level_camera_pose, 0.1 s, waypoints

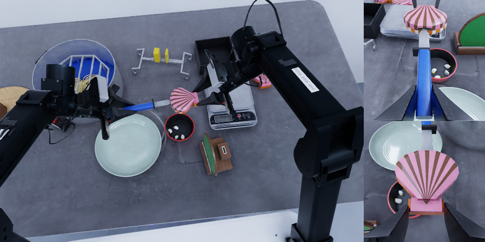R 35 628 346, -74 65 -17, -21 0 98, 38. L -148 619 307, 82 54 19, 23 1 -97, 15. Camera 763, -2 92 40, 100 2 0
R509657336426565483479500598038 L463655327582554519523501403015

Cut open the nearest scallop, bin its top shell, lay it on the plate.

R509657336426565483478500597000 L464654327582554519523500403000
